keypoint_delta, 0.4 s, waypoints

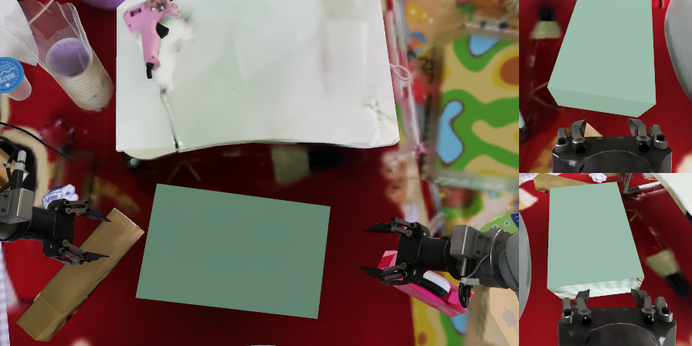R 206 853 84, -58 81 13, 25 2 97, 63. L -244 886 105, 51 86 -5, 4 -8 -100, 62. Camera 1055, 3 97 25, 100 -3 0

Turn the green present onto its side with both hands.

R467556511525505467500516461 L531528530486498486510498476
